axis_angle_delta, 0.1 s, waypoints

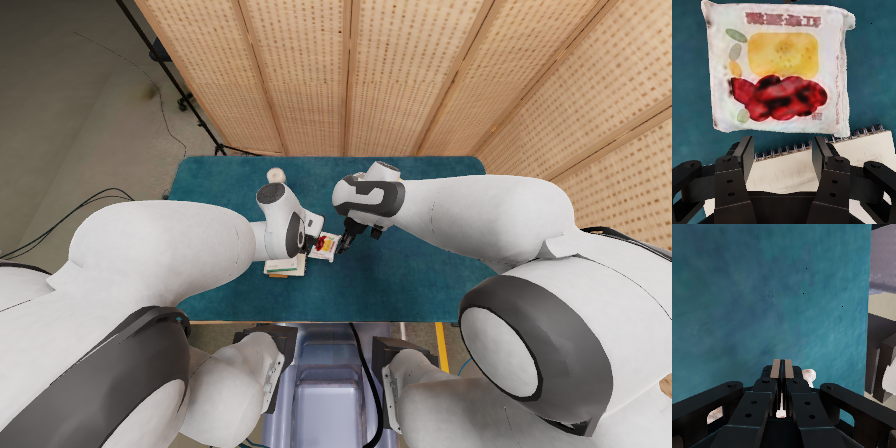R 363 9 96, -51 32 -80, -81 13 57, 2. L 384 127 79, -4 -17 -99, -98 18 1, 45. Camera 158 8 846, 37 4 -93, 10 -99 0

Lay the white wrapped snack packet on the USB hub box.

right position: 0.3 5.8 0.2; rotation: 0.45 0.45 -0.77 2.4; gripper: 0.0
left position: -0.8 3.3 1.2; rotation: -0.98 0.21 -0.05 2.0; gripper: 4.5
